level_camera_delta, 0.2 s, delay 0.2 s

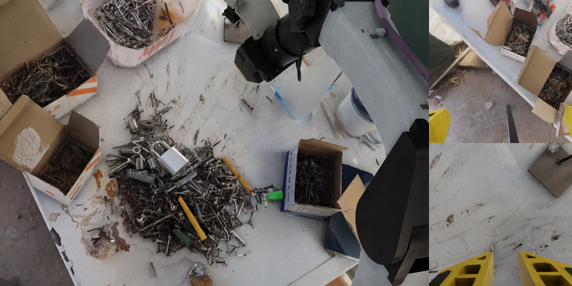R 198 631 386, -14 96 24, 74 -5 67, 20. L -272 390 368, 13 86 50, 97 1 -26, 94. Camera 718, 20 92 35, 98 -21 0

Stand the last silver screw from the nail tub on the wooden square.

R510530471456502464501 L500500500500500500501
